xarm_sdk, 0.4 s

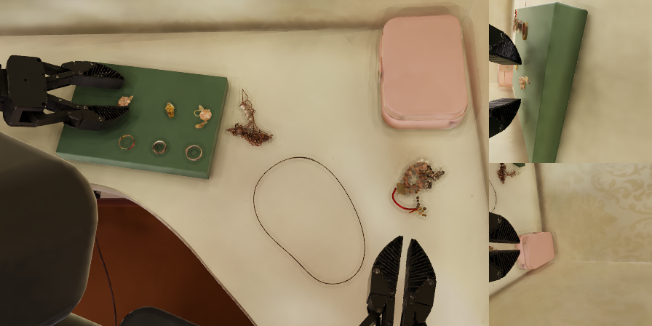R 257 -220 200, 95 16 -28, 16 -99 -2, 8. L 375 220 47, 47 -70 -54, 82 57 -2, 42. Camera 68 -185 870, 31 22 -93, 38 -92 -9
right.set_servo_cartesian([257.5, -220.1, 199.8, -174.9, -73.7, 4.2])
right.set_gripper_position(62)
left.set_servo_cartesian([375.0, 220.0, 47.2, -178.4, 57.6, 126.1])
left.set_gripper_position(342)

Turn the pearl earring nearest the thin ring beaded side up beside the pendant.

right.set_servo_cartesian([257.4, -220.1, 199.6, -174.9, -73.7, 4.2])
right.set_gripper_position(58)
left.set_servo_cartesian([376.4, 218.9, 59.5, -180.0, 57.9, 124.8])
left.set_gripper_position(341)
